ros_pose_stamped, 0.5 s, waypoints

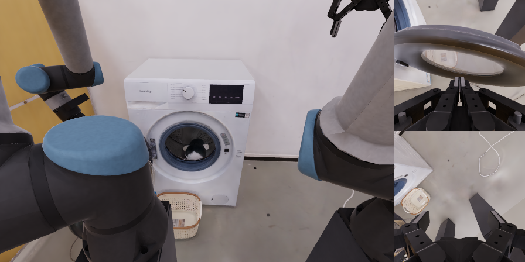R 337 -257 1063, 2 -1 -100, -67 -74 -1, 85. L 403 555 687, -7 -46 -88, -99 14 0, 1. Camera -211 109 1114, 85 4 -52, 5 -100 0
right_pose: {position: {x: 0.3374, y: -0.2572, z: 1.0632}, orientation: {x: 0.932, y: -0.361, z: 0.013, w: 0.002}}
right_gripper: {position: 0.0850}
left_pose: {position: {x: 0.4027, y: 0.5548, z: 0.6868}, orientation: {x: 0.635, y: -0.734, z: 0.157, w: 0.182}}
left_gripper: {position: 0.0011}

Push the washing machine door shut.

left_pose: {position: {x: 0.3756, y: 0.4900, z: 0.6522}, orientation: {x: 0.664, y: -0.707, z: 0.166, w: 0.176}}
left_gripper: {position: 0.0000}
